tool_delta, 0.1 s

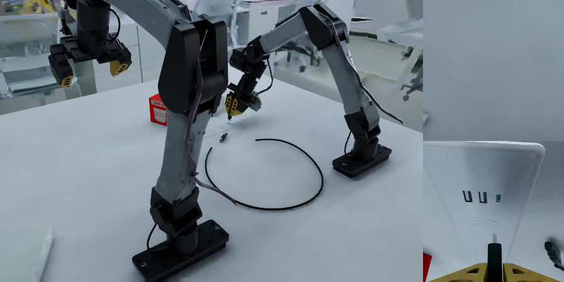R 72 535 1176, -48 82 -30, 62 7 -78, 7. L -254 263 762, -28 88 40, 79 -2 61, 94. Camera 589, 0 48 88, 100 0 0

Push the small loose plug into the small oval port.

R506499501499499504493 L500500500500500500500
